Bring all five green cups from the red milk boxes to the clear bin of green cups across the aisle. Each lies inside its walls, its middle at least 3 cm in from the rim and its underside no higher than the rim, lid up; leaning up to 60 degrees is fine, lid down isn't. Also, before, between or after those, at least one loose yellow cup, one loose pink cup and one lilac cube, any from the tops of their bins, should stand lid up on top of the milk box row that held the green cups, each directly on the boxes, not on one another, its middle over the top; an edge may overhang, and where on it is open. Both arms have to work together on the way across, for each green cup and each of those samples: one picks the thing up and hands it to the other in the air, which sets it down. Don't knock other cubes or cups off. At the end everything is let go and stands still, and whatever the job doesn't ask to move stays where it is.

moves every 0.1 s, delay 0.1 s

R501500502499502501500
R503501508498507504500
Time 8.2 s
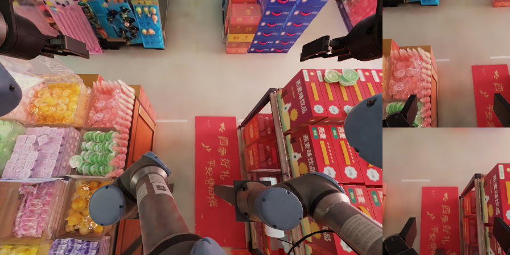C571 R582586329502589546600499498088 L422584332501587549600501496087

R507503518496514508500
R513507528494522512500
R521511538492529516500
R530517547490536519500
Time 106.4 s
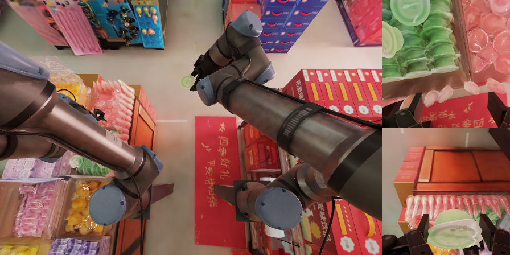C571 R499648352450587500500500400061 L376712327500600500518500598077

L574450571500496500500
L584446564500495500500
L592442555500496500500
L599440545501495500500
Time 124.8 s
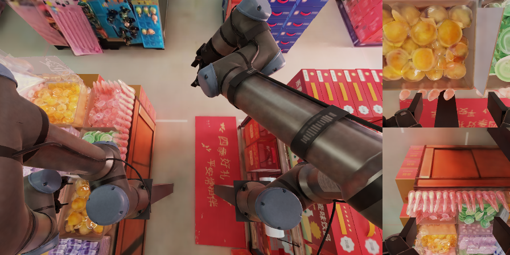C571 R500637352450587500500500400087 L362692239500600500501500600077

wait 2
L499502499
L495507496500502500500
L490514491499503500500
L485522486499504499500
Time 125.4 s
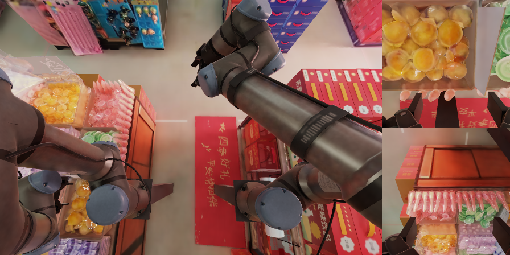C571 R500637352450587500500500400087 L361694239500600500502500600077

L483529483498505499500
L482537480498506499500
L484543479498507499500
L486549479498507499500
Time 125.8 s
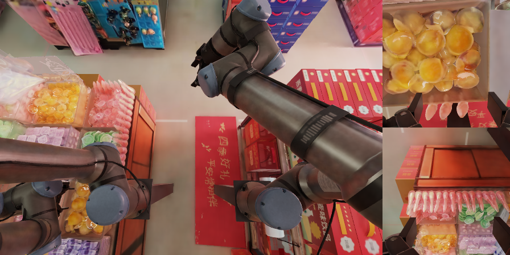C571 R500637352450587500500500400087 L356705233501600498509502600077

L491552481498508499500
L496554483498508499500
L500553485499508499500
L504550488499507499500
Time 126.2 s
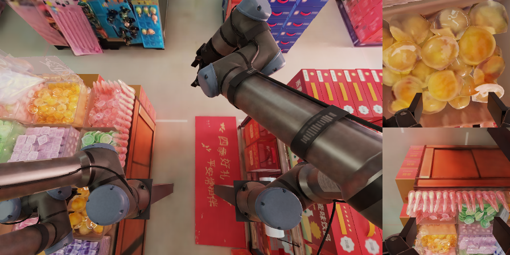C571 R500637352450587500500500400087 L353726225502600495519505598077

L507545491499506499500
L508538494498505499500
L507529496499504499500
L505518498
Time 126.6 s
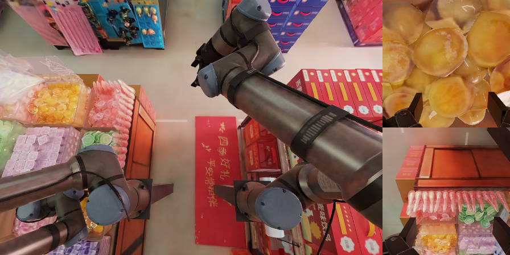C571 R500637352450587500500500400087 L356740223503600493526506596077

L502508499
L500502500
hold
hold
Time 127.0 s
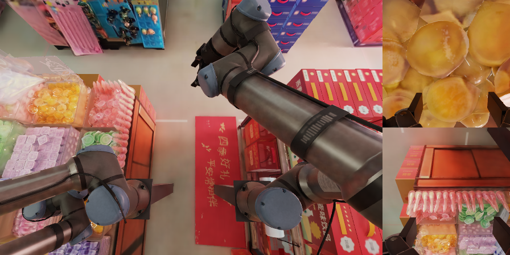C571 R500637352450587500500500400087 L357742223503600493527506596077

hold
L498504500499499501511
L498507500499498501511
L499510500498497501511
L499510499498496501500
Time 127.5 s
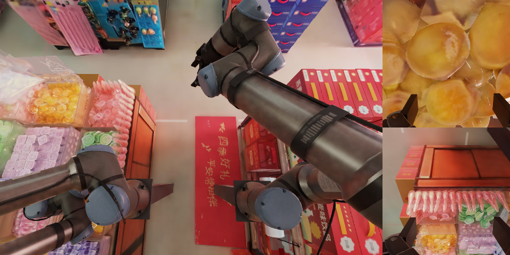C571 R500637352450587500500500400087 L356743223503600492525507597087

L500509499499497501500
L500508499
L500507499
L499507499
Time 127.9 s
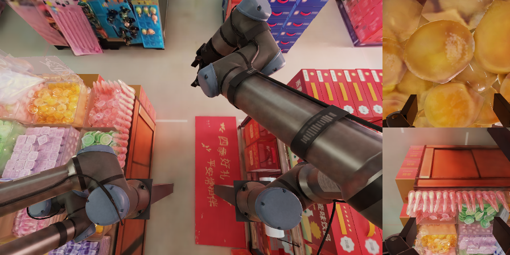C571 R500637352450587500500500400087 L357746222502600491522508597087

L499506499
L500506500
L500505500
L500505500
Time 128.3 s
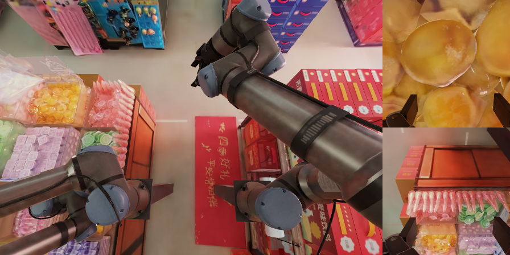C571 R500637352450587500500500400087 L356748222502600491522508597087

L499503499
hold
hold
hold
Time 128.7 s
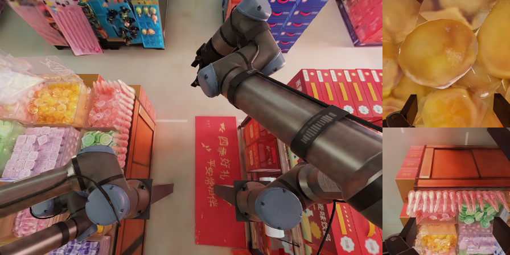C571 R500637352450587500500500400087 L356749222502600491522508597087

L500500500500500500460
L500500500500500500460
L500500500500500500460
L500498500500500500473
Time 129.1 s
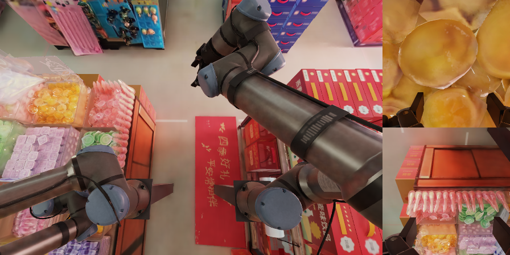C571 R500637352450587500500500400087 L356749222502600492522508597071

L501498501500500500478
L501499501500500500478
L502498502500500500478
hold
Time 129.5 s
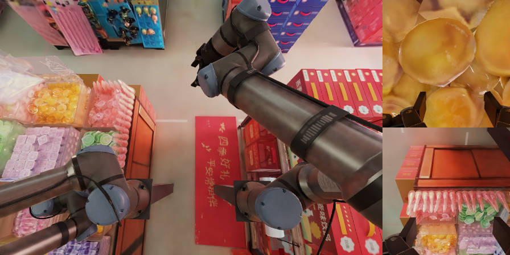C571 R500637352450587500500500400087 L357748223502600492522508597069

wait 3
L500493500
L500488500
L500483500
L500483500
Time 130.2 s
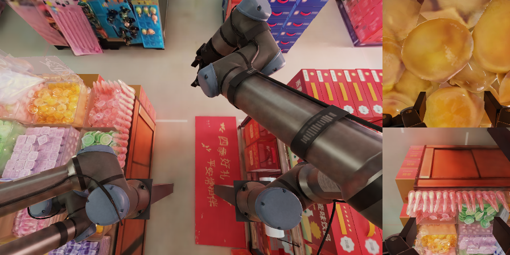C571 R500637352450587500500500400087 L357746223502600492522508597069

L500485500
L499485499
L499485499
L499483499
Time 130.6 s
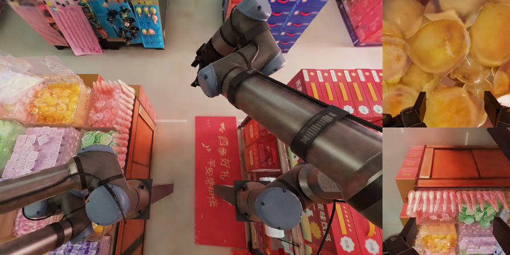C571 R500637352450587500500500400087 L357740223502600492522508597069

L500483500
L499485500
L499491499
L499497499
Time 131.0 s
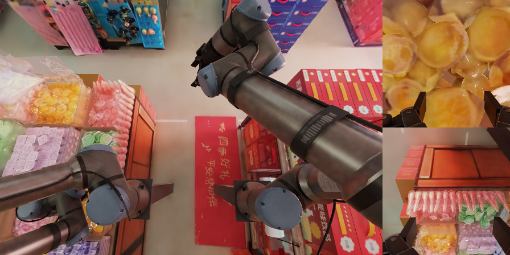C571 R500637352450587500500500400087 L357734223502600492522508597069

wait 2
L499497501
L495489506500499500490
L492477513500497501490
L488464521500495502490
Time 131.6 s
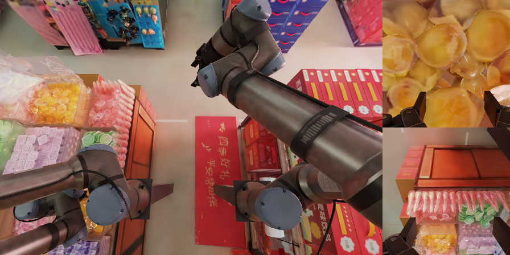C571 R500637352450587500500500400087 L356732224502600492522508597069

L489455527500494502490
L493448534500493502490
L499444539500492502490
L506443541500492503490
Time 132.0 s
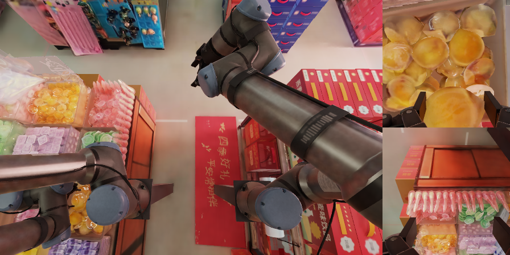C571 R500637352450587500500500400087 L353716234501600492514508599069

L511446541501493502490
L517453537501493502490
L518460532501494501490
L516470524500495502490
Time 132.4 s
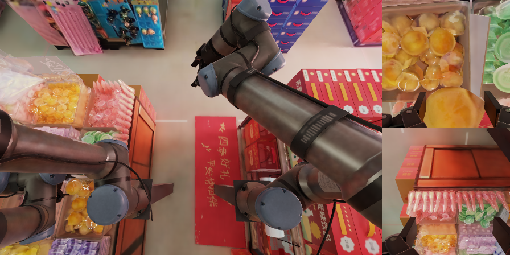C571 R500637352450587500500500400087 L358697248499600493504507600069

L511481516
L505492507
L502498502
hold
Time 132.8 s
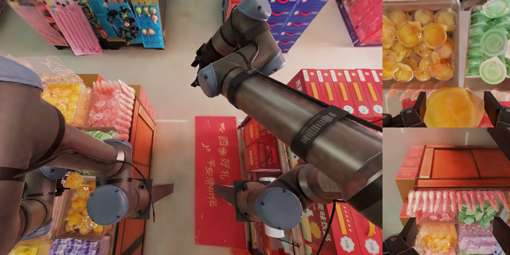C571 R500637352450587500500500400087 L361691254498600493501507600069

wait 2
L499499502
L498498508
L496495517
L494492527501500501490
L494490538
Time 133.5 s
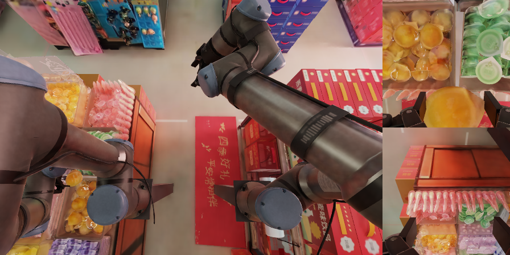C571 R500637352450587500500500400087 L361690258498600493501507600069

L496488548
L499486558501500501490
L504483566502500501490
L511481575
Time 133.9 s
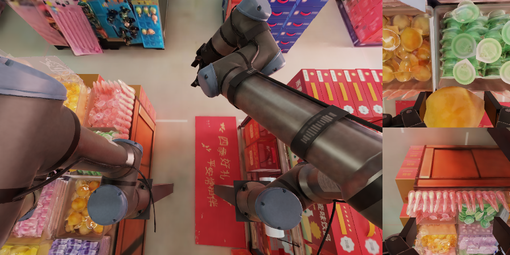C571 R500637352450587500500500400087 L360685278496600494501506600069

L520479582502500500490
L531478587
L543476589502500500490
L556474590502500500490
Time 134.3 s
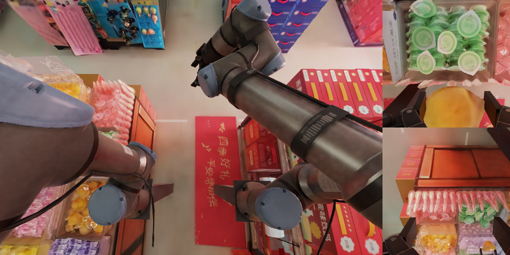C571 R500637352450587500500500400087 L368678304496600496501504600069

L569472587503500500490
L581471582
L591471574502500499490
L600471565
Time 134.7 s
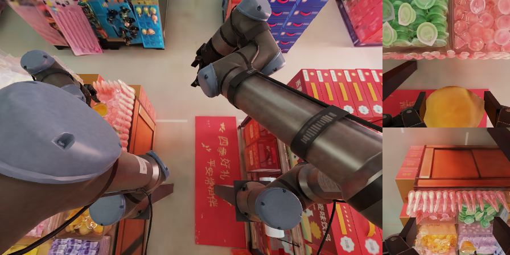C571 R500637352450587500500500400087 L393668335496600499501501600069

L607471554
L611471542501500499490
L612472530
L609473518500500498490
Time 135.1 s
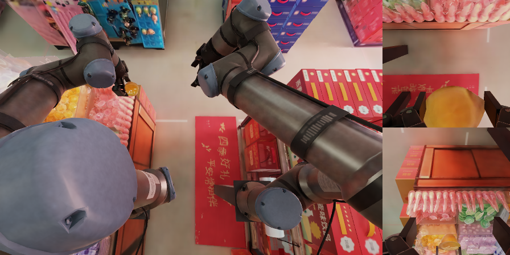C571 R500637352450587500500500400087 L431658354497600500501500600069

L604474509
L596476500
L586479494
L573482490
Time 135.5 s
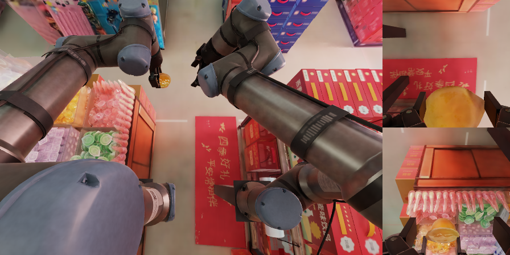C571 R500637352450587500500500400087 L468649357499600500501500600069

L559486490500500499490
L544489491
L527493494
L511496497
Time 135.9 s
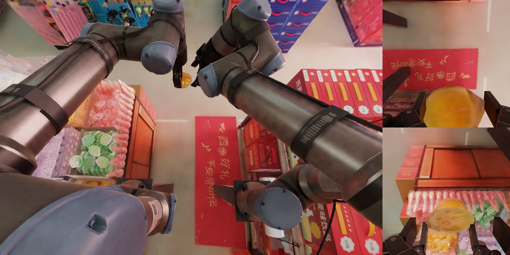C571 R500637352450587500500500400087 L488644353499600500501500600069

L503499500
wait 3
R499504500
R499509500
R498513499
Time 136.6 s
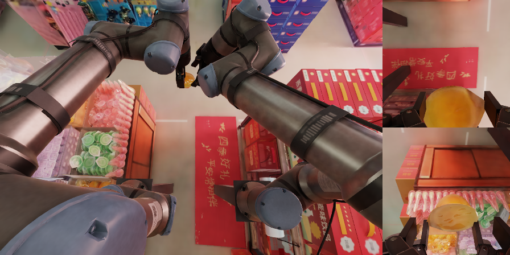C571 R499638352450587500500500400087 L490644353500600500501500600069

R497514499
R496512499
R495511500
R496509500
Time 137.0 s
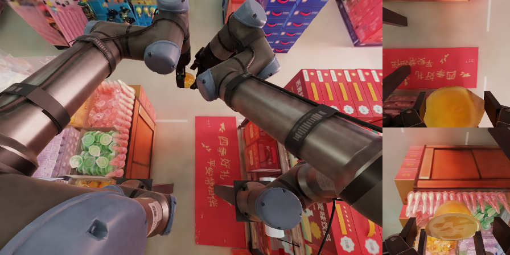C571 R498642352450586500500500400087 L490644353500600500501500600069

R496509500
R497507500
R497506500
R499504500
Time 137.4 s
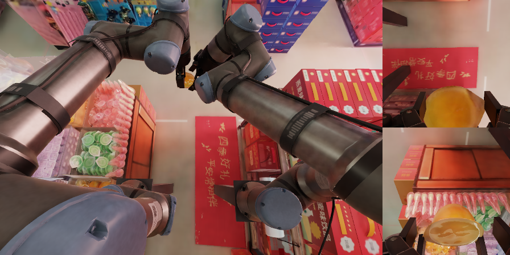C571 R497644352450587500500500400087 L490644353500600500501500600069

R500502499
hold
hold
R500501500500501500460
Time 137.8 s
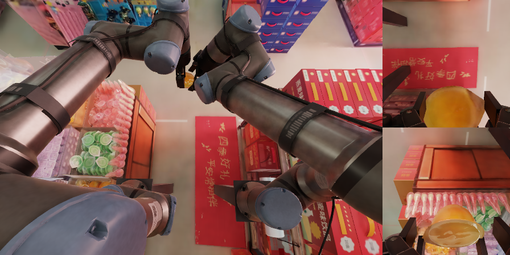C571 R497645352450587500500500400087 L490644353500600500501500600069

R500501500500501500460
R500500500500500500460
R500500500500500500474
R500500500500500500483
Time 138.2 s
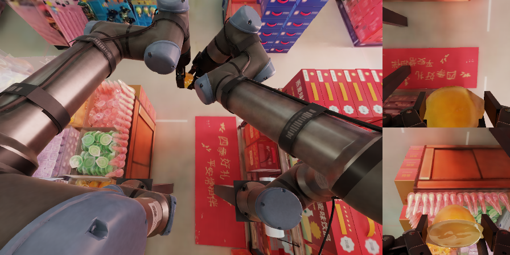C571 R497645352450587501499500400064 L490644353500600500501500600069

R500500500500500500483
R500500500500500500483
hold
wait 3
L500500500500500500519
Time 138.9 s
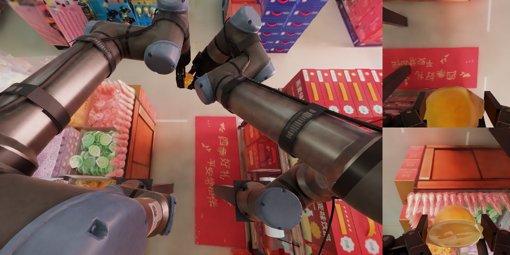C571 R497645352450587501499500400064 L490644353500600500501500600069

L500500500500500500519
L500500500500500500519
L499500500500500500513
hold
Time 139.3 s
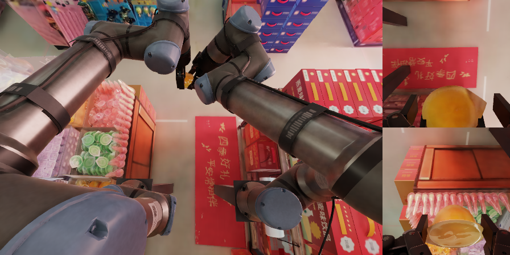C571 R497645352450587501499500400064 L490644353500600500501500600087

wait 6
R500497500 L500495499
R500494500 L500489499
R500491500 L500483500
R500490500 L501482501
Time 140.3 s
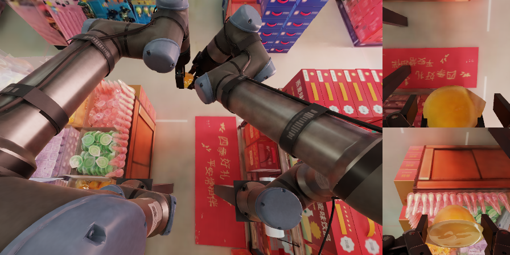C571 R497644352450587500499500400064 L490642353500600500501500600087

R500490500 L501482501
R499490501 L500482501
R499492501 L500486500
R499495501 L500492500
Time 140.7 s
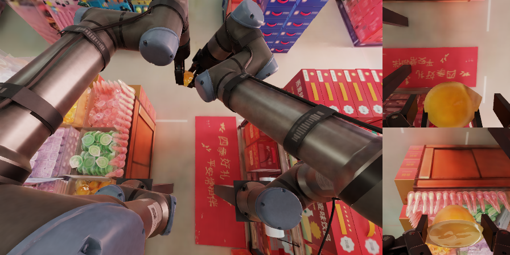C571 R497641352450587500499500400064 L490635353500600500501500600087

R500497500 L500498500
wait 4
R505500504500501500490
R520503514500507499490
R543506528500515499490
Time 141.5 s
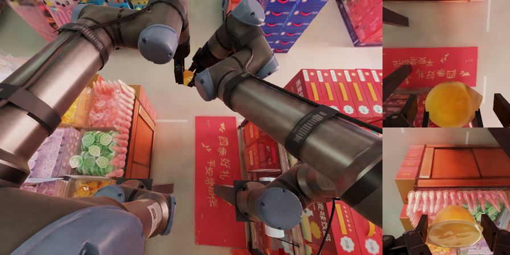C571 R498640352450587501498500400064 L490634353500600500501500600087

R569510541500524499490
R593514546499530499490
R616516547499536498490
R637517542499541498490
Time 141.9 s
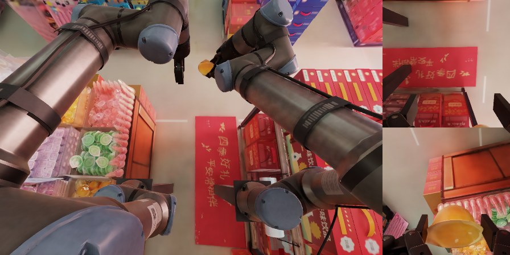C571 R523643367454587515469500405063 L490634353500600500501500600087

R654518532499545499490
R604512516499530500490
R610512505500531500490
R627513494500536499490
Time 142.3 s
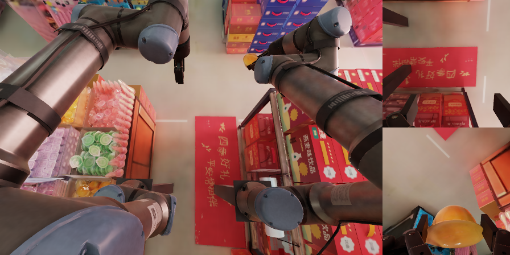C571 R568648377466588534429500429063 L490634353500600500501500600087

R615512493500533499490
R612512480500532500490
R621512466501535500490
R610511468500532500490
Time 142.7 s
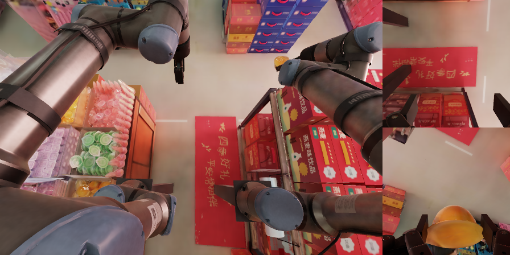C571 R609651374483588545407500463063 L490634353500600500501500600087

R600510459500530500490
R600510447501531501490
R591509452501528500490
R575508450501525500490
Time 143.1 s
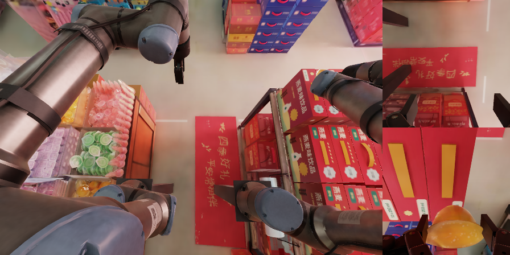C571 R650655358502587549400500505063 L490634353500600500501500600087

R570507447501524500490
R585509430502530500490
R560507444501523500490
R535505464501514500490
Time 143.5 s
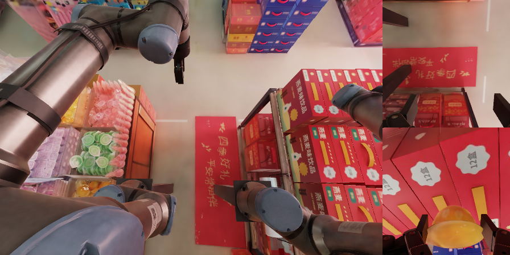C571 R676657338518586547406500535063 L490634353500600500501500600087

R515503483500506500490
R504503495
R500502499
R500502499
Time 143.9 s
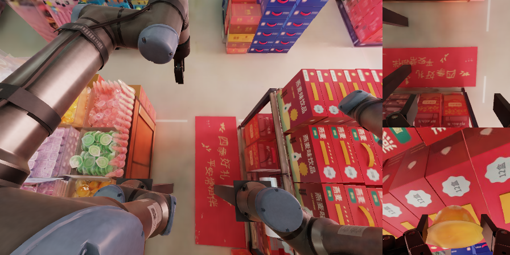C571 R682658332522586546410500543063 L490634353500600500501500600087

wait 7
L497501503
L487503509
L470507519
L452511529
L434516535
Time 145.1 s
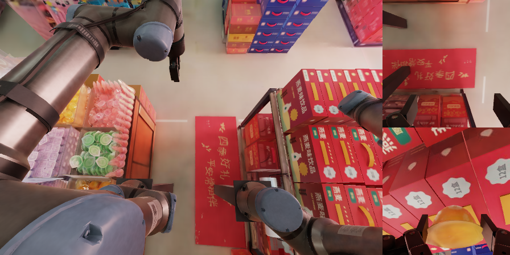C571 R682658332522586546410500543063 L484636357500600500501500600087

L417519538
L400522537
L385525532
L372527525
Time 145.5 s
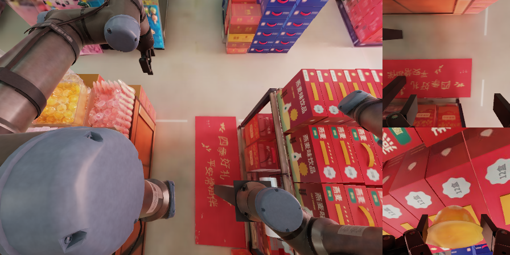C571 R682658332522586546410500543063 L453642370500600500501500600087

L361529514
L353531500
L348532485
L402522485
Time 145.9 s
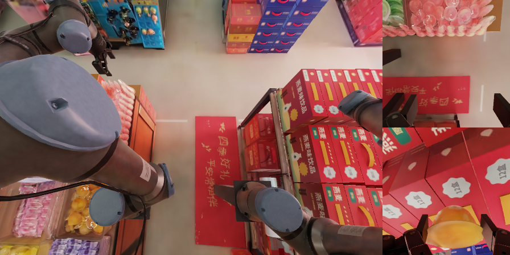C571 R682658332522586546410500543063 L403652374500600500501500600087

L402522475
L394525461
L404523464
L411522456
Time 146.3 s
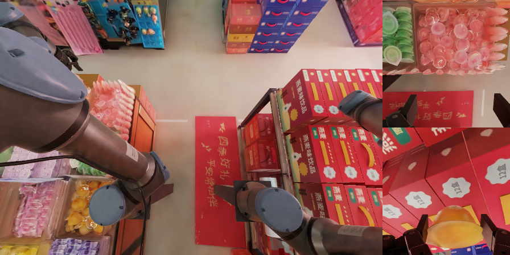C571 R682658332522586546410500543063 L363661363500600500501500600087

L408524444
L417522448
L427521444
L428522435
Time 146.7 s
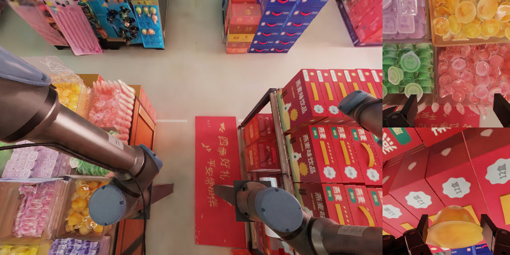C571 R682658332522586546410500543063 L334668346500600500501500600087

L408528409
L425526414
L440522422
L455519434
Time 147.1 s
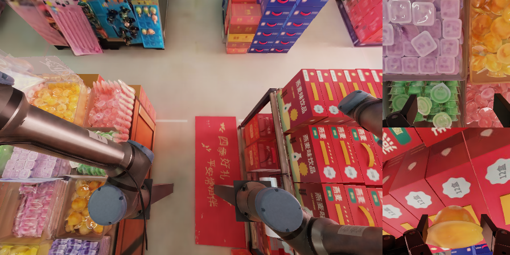C571 R682658332522586546410500543063 L306676317500600500501500600087

L469514450
L482509469
L493505487
L498502497
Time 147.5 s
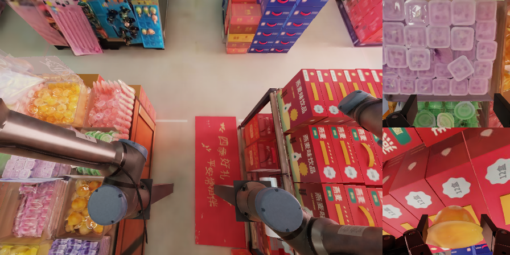C571 R682658332522586546410500543063 L295681300500600500501500600087

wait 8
L500501500500498500500
L500502501500494500500
L500504501500491500500
L500505501500488500500
